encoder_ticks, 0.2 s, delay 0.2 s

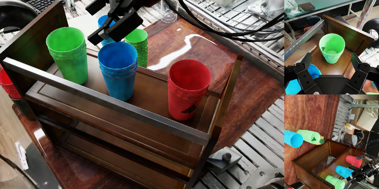R joints -22 -108 99 -91 -36 -74, 501 210 413, 42 70 -58, 86 -51 1, 87. Camera 135 394 723, 45 -40 -80, -65 -76 1
1802,818,3172,1011,1637,1202,87

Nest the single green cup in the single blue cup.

1904,867,3236,770,1607,1364,87
